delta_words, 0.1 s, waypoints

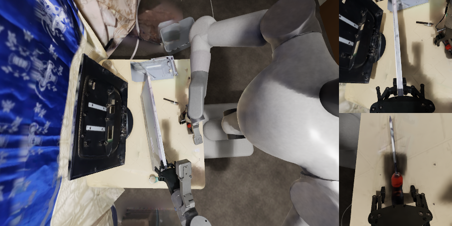R 107 820 114, 0 100 0, -94 0 -34, 58. L -22 596 -97, -39 69 61, 92 34 19, 12. Camera 839, 0 98 20, 100 0 0

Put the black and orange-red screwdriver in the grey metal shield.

R right 2 down 5 tipaway 0 close 41 L away 1 tipaway 0 close 12
